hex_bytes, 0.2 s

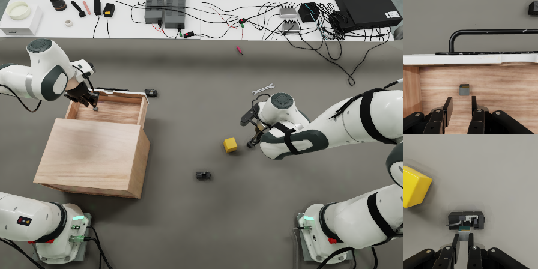R 266 1010 399, 0 100 0, 70 0 71, 16. L -467 898 516, 1 100 0, 100 -1 -8, 30. Camera 1074, 1 92 39, 100 -1 0

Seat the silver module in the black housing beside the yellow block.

80A824833800800800FFF800800800800800800A71
